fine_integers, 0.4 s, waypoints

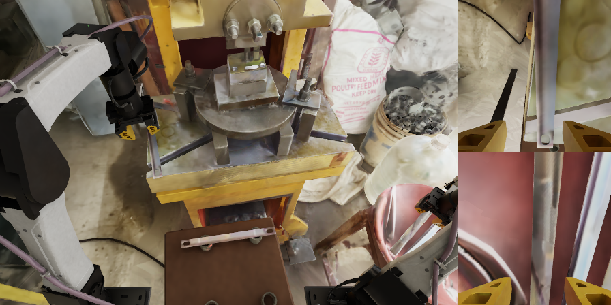R 251 -601 579, 11 -1 -99, -74 -66 -8, 36. L 362 209 852, 0 -1 -100, 27 -96 1, 38. Camera -59 -19 1347, 58 2 -81, 0 -100 -2
25107,-60139,57877,-28276,12707,-1663,3625,36172,20891,85236,31076,4216,-44,3838

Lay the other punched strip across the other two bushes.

25438,-60757,56392,-27849,13048,-1960,3552,38054,20223,82870,31022,4577,-40,3818
